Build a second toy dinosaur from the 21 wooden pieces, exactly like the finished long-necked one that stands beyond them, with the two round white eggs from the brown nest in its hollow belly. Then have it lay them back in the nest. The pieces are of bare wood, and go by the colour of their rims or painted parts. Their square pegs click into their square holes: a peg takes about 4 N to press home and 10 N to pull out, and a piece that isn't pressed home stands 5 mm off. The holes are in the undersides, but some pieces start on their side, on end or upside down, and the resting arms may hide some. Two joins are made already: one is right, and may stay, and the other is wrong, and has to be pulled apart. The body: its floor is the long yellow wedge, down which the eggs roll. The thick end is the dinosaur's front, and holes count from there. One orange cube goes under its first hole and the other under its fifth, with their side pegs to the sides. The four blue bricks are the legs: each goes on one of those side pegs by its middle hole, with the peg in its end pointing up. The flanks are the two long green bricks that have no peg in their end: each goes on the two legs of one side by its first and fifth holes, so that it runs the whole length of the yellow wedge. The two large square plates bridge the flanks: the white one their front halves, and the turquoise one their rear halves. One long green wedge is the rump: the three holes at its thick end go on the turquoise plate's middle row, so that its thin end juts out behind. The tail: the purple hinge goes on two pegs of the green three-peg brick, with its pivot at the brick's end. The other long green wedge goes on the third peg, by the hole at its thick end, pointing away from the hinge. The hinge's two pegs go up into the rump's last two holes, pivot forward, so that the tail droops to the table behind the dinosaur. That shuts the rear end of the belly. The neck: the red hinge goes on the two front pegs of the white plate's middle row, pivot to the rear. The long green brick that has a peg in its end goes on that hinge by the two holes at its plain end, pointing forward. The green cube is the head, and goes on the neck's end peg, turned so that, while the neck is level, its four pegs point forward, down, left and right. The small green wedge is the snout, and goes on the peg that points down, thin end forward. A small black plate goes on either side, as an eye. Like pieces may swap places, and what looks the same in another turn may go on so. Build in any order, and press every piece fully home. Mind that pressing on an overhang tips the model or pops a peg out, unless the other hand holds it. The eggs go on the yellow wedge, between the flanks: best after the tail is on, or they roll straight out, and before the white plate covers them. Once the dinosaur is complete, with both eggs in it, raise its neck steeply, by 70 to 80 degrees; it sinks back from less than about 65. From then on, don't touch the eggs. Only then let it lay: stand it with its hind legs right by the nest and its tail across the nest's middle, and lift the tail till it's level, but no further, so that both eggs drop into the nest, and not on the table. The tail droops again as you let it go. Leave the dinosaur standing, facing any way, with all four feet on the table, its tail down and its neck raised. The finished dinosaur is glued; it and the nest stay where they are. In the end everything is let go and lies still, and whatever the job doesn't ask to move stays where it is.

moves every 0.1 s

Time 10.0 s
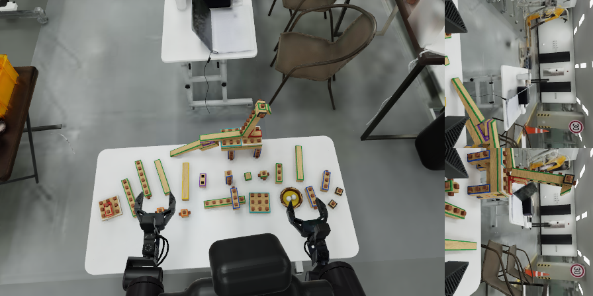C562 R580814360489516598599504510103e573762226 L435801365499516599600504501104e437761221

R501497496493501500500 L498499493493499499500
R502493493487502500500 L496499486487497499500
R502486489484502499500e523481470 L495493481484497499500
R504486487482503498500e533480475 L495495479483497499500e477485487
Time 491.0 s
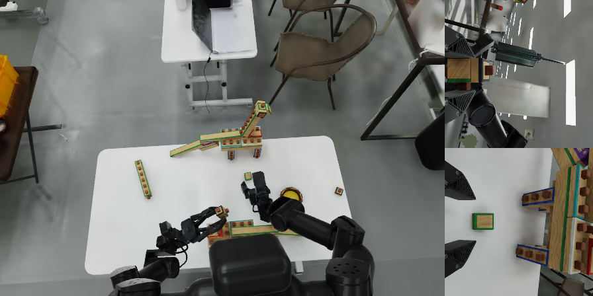C562 R532848387485570570598500521056e594753295 L501798336587466535530480407043e429764266

R502502498 L494502502
R501502498 L496502501
R501502498 L498501501
R502502498
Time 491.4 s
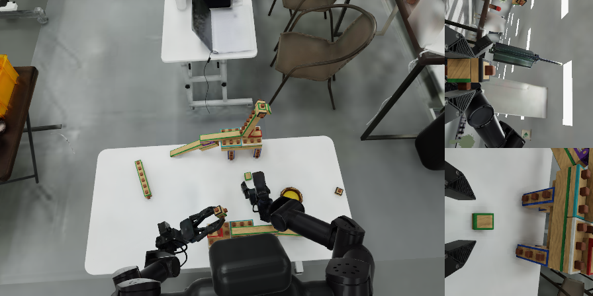C562 R532848387485570570598500521056e594753295 L499798336586464535530479407043e430764266

R502502498
R501502498
R501502498
R502502498
R502502498
R501502498
R501502498
R502502498
R502502498
R501502498
R501502498
R502502498
R502502498
R501502498
R501502498
R502502498
R502502498
R501502498
R501502498
R502502498
R502502498
R501502498
R500512506
R500519512499499500500
R499519514
R500513513
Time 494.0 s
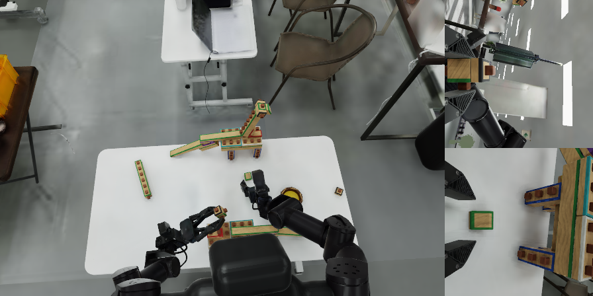C562 R532854392484571569598501522056e587754297 L499798336586464535530479407043e430764266

R499510509
R499508507
R499507507
R499506506
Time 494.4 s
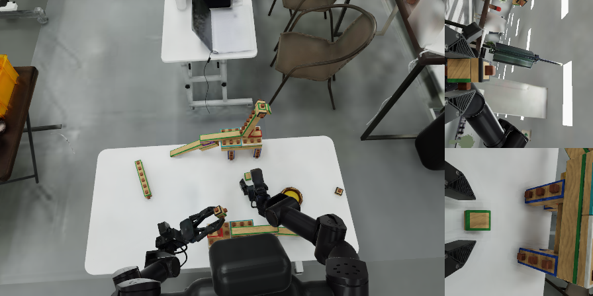C562 R531857394484571569598501522056e582755299 L499798336586464535530479407043e430764266

R500505506
R500505506
R500505506
R499504505
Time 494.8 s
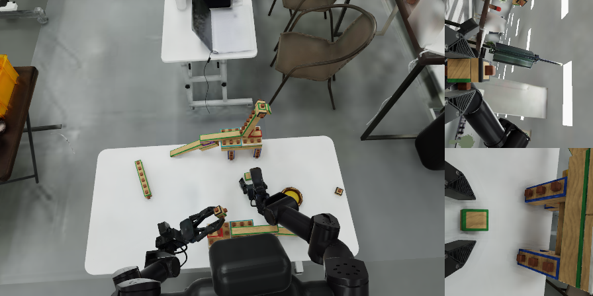C562 R530860396485571569598500522056e577755300 L499798336586464535530479407043e430764266

R500502503500500499460
R500500502500500499460
R501500501500500500460
R502500500500500500470
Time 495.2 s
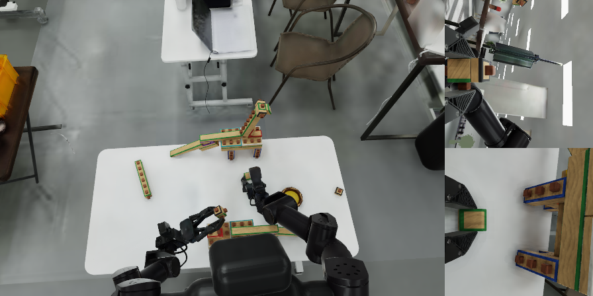C562 R530860397484571569598500522031e575755300 L499798336586464535530479407043e430764266

R502501499500501500471
R502501499500501500471
R502501499
R502501499
R501501499
R502501499
R502502499
R502502499
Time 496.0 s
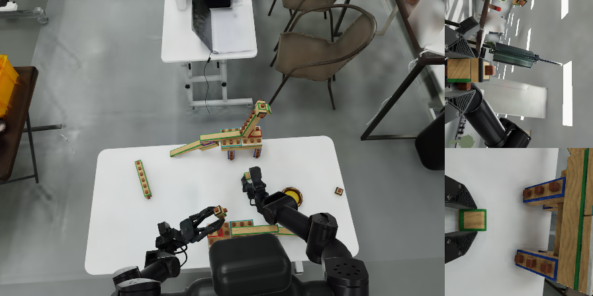C562 R530860397485571569598500522031e575755300 L499798336586464535530479407043e430764266

R502501499
hold
hold
R503502499
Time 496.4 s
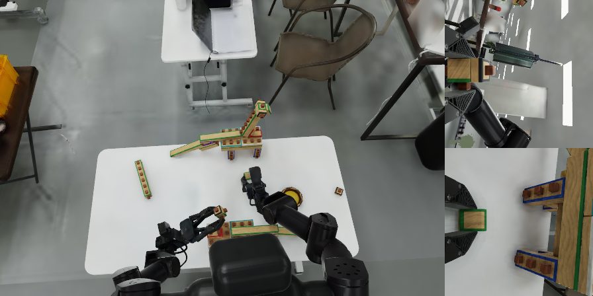C562 R530859397485571569598500522031e575755300 L499798336586464535530479407043e430764266

R502502499
R502501499
hold
hold
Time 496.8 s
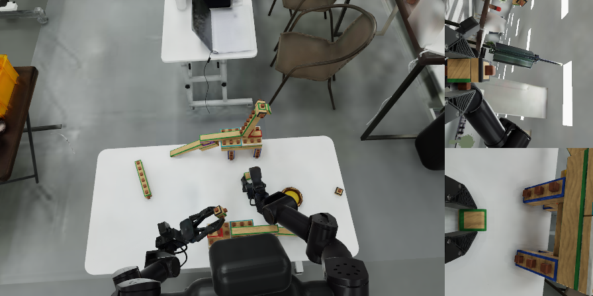C562 R530859397485571569598500522031e575755300 L499798336586464535530479407043e430764266

R502502499
R502502499
hold
hold
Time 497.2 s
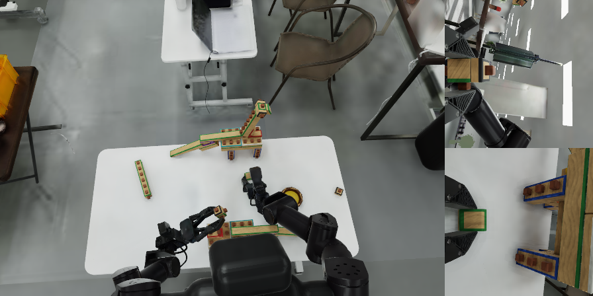C562 R531860397485571569598500521031e577755300 L499798336586464535530479407043e430764266

hold
R498486495499500502490
R496472490498500505490
R499469492498500506490
R499473487497500508490
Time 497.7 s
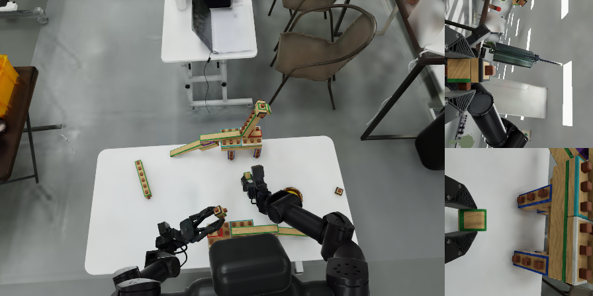C562 R529850393480572566598508521031e588753298 L499798336586464535530479407043e430764266

R496473481496500511490
R497476481496500511490
R497476480495500511490
R495475477494500513490
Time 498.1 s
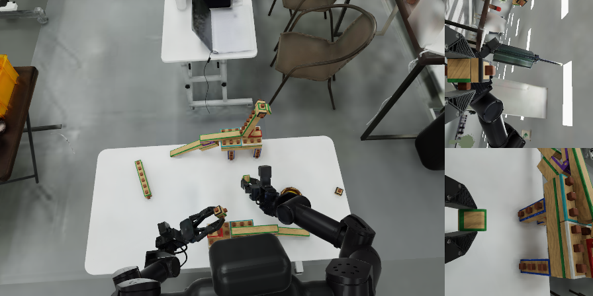C562 R526840385468572561595526519031e601750294 L499798336586464536530479407043e430764266

R496478481496500511490
R497479480496501510490e520496483
R494476476495501513490e521496481
R495479480495500511490
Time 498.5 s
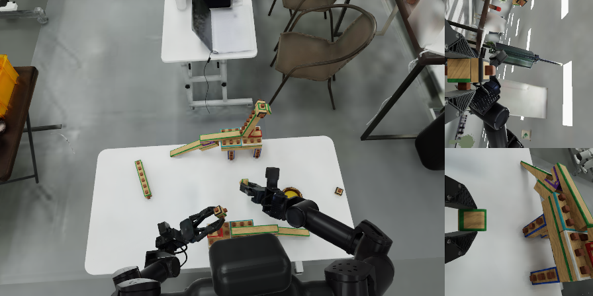C562 R524831377456570556589543516031e610748288 L499798336586464536530479407043e430764266

R497480480495500510490
R494475478495500513490
R496479481496501511490
R497480480496501510490
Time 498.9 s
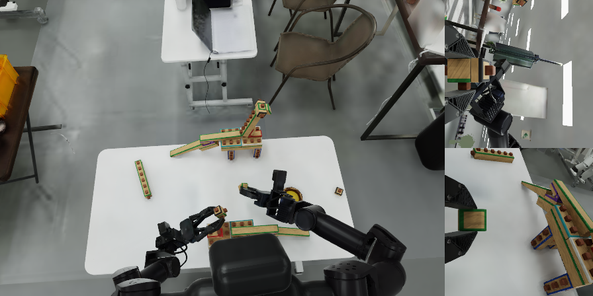C562 R521822369445566551581558511031e616745284 L499798336586464536530479407043e430764266

R494475477495500512490
R496479480496500510490
R496479481496501511490
R494476477494501513490
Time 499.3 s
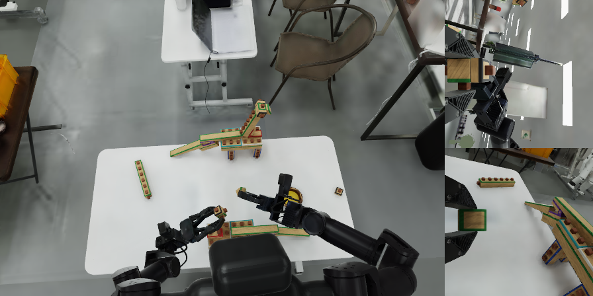C562 R519813360435559547569572506031e622741279 L499798336586464536530479407043e430764266

R496480480495500510490
R496479481496500510490
R494475478495500513490e511492484
R495480479496500511490e509494485
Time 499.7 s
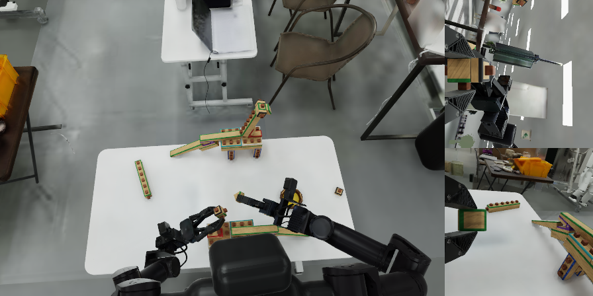C562 R516803352426551543556583500031e626738274 L499798336586464536530479407043e430764266

R495484480496501509490
R493485481495501509490
R493485483496500508490
R495488487498500506490
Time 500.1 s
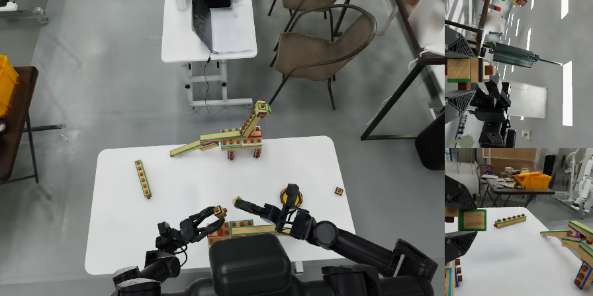C562 R514798346421545541547588495031e629736271 L499798336586464536530479407043e430764266

R496492491499500504490
R495498493
R493500495499500501490
R491500494
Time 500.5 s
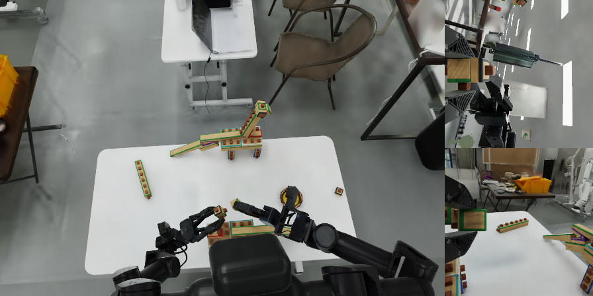C562 R512796343419542541543590493031e629736270 L499798336586464536530479407043e430764266

R492501494499499502490
R492501494
R493502495
R493501495
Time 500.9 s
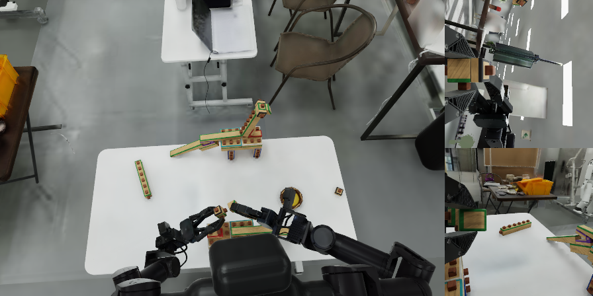C562 R509796342418541540542590493031e628738270 L499798336586464536530479407043e430764266

R495500496
R497500497
R499501498
R499501498
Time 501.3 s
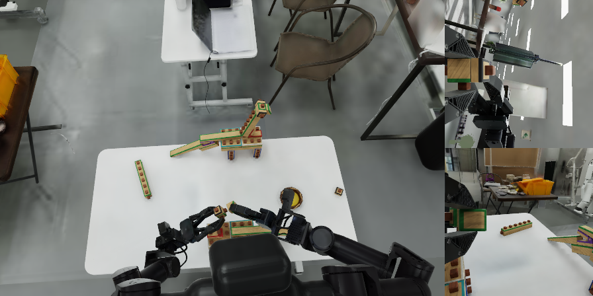C562 R508796341418541540542590493031e627738269 L499798336586464536530479407043e430764266

hold
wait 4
R497498499500500501490
R494496499
R496496499
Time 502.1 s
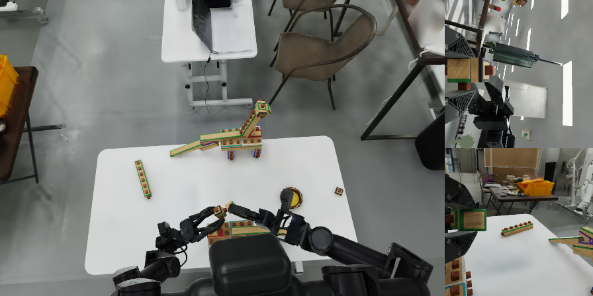C562 R507796341418541540541591493031e627739269 L499798336586464536530479407043e430764266

R498498500
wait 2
R500501501
hold
R500502500
R499501500
